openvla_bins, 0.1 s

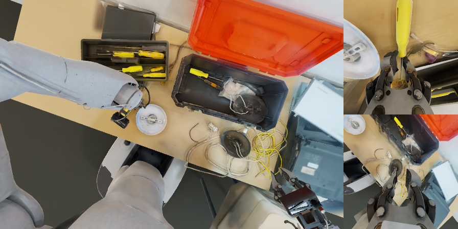R 320 176 484, -25 -69 68, 84 -50 -20, 21. L -170 -62 740, -8 4 100, -81 -58 -4, 10. Camera 770, -1 10 -100

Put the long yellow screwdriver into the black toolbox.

128 128 128 128 128 128 44 121 138 129 128 128 128 0
